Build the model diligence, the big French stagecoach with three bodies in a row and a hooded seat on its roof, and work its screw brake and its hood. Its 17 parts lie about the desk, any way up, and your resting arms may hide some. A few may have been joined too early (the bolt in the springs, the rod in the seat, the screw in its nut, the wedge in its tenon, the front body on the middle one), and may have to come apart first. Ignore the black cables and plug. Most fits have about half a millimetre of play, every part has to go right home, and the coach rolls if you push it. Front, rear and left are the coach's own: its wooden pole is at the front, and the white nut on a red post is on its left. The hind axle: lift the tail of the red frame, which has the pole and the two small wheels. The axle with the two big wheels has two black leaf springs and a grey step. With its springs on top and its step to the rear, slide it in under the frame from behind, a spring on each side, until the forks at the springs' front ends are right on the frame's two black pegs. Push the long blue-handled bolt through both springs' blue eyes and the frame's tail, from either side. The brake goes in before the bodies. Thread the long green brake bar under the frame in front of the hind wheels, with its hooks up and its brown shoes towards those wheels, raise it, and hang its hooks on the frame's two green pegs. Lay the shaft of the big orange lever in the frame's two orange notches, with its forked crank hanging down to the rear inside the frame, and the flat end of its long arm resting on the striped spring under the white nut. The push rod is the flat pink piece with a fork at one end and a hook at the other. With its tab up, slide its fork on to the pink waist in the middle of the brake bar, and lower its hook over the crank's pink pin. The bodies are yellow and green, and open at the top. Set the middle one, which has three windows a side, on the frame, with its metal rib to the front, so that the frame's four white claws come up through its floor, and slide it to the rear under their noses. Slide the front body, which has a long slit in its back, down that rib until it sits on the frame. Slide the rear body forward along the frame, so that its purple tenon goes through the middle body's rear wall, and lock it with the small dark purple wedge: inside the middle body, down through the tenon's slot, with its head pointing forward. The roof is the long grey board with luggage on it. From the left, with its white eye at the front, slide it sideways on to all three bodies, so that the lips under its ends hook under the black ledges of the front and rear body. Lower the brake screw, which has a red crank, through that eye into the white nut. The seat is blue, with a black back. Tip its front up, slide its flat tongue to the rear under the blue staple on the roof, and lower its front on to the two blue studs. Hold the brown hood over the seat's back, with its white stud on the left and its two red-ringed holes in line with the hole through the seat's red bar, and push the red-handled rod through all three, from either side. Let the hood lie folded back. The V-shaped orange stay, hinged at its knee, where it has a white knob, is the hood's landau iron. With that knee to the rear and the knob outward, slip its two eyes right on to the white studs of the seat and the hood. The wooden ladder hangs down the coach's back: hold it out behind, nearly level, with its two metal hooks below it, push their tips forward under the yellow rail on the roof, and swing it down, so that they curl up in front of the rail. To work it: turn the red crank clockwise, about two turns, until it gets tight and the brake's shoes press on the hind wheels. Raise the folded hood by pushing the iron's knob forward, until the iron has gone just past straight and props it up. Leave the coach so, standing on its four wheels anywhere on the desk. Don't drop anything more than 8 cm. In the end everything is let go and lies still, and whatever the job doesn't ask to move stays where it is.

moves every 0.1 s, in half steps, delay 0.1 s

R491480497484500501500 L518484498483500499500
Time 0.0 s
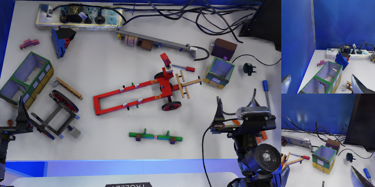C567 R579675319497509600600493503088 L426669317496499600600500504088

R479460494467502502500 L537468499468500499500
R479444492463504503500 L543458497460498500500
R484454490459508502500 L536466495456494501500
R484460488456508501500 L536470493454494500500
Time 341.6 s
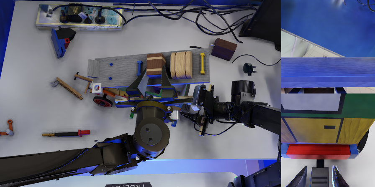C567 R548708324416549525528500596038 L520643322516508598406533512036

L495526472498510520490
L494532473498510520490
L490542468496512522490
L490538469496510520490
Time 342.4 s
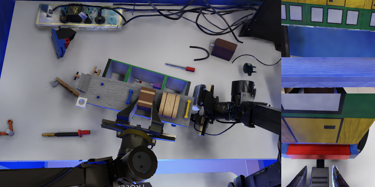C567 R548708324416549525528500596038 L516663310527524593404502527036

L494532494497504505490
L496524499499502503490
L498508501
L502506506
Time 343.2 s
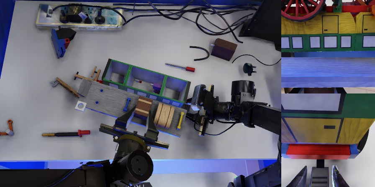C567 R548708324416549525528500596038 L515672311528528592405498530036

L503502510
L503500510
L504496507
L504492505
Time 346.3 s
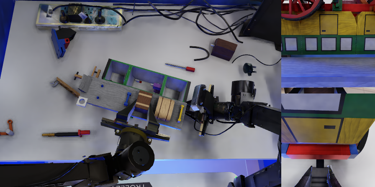C567 R548708324416549525528499596022 L515672315526528592404499528036

L509502510
L508500506
L507502502
L504506501
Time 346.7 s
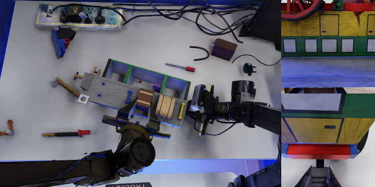C567 R548708324416549525528499596022 L516672317527528592404499528036

L505510503
L505508503
L504506499
L504508501
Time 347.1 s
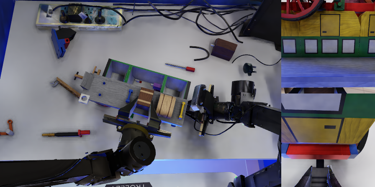C567 R548708324416549525528499596022 L516673317527528592404500528036

L506508505
L507506508
L507506508
L507506508
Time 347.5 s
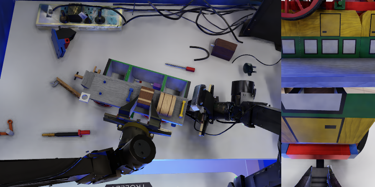C567 R548708324416549525528499596022 L517673318527528592404500528036

L505508509
L504506505
L503506501
L502508499
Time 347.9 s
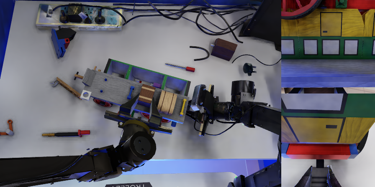C567 R548708324416549525528499596022 L517673320527528592404500528036

L502508499
L502506499
L502506499
L502506499
L501506497
L501506497
L501506497
L501506497
L501506497
L501504497
L500504500
L500506500
L501504497
L501504497
L500504500
L500504500
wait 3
L502502508503500501490
L505498515504500499490
L507498521
L506496525
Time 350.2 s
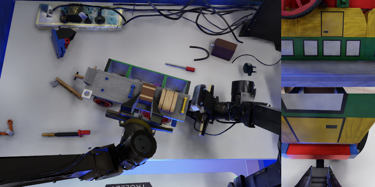C567 R548708324416549525528499596022 L518673322528527592404500529036

L506496527
L506496527
L506496525
L506496525
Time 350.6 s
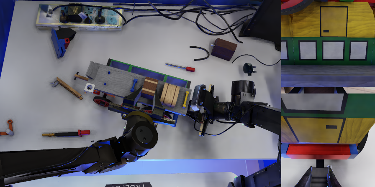C567 R548708324416549525528499596022 L520673326528527592404500529036

L506496525
L505496523
L504496520
L503496516504498499490
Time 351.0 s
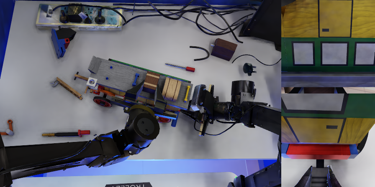C567 R548708324416549525528499596022 L521673330528527592404500529036

L503496516
L503496516
L503496516
L502496514
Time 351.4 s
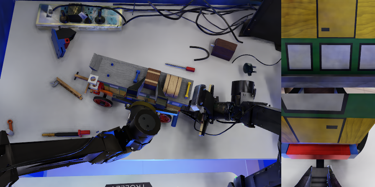C567 R548708324416549525528499596022 L522673332527526593404500528036

L501496510
L501496510
L499496509
L499496509
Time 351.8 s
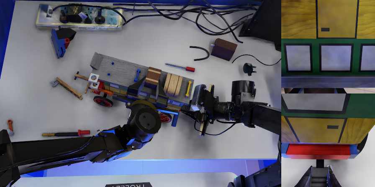C567 R548708324416549525528499596022 L522673333527526593404500528036

L499498509
L498498507
L497496503
L496496499
L496498499
L496498501
hold
L498498501
hold
L496496501
L498496501
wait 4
L498498501500500500514
L498498501500500500510
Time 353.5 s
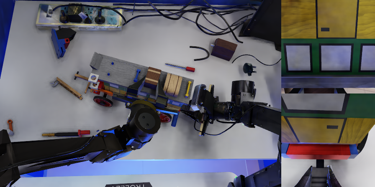C567 R548708324416549525528499596022 L522673333527526593404500529036

L498498501500500500508
L501488502
L501488502
L501488502
L495484485
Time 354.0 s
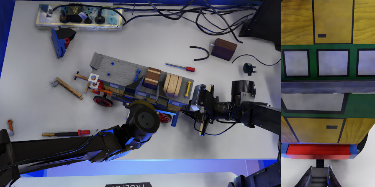C567 R548708324416549525528499596022 L521674333528527592404499529045

L491484471
L489490466
L489502472
L491502478
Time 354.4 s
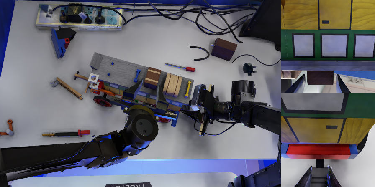C567 R548708324416549525528499596022 L520670327528525593404500529045

L492502482
L493502483
L493502483
L493502483
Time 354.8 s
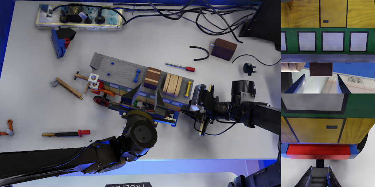C567 R548708324416549525528499596022 L519670324528525593404500529045

L493502485
L495504491
L496506495
L497506497
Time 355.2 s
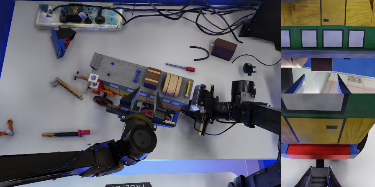C567 R548708324416549525528499596022 L519669323528525593404500529045

L497506497
L497506499
L497506499
L497504499
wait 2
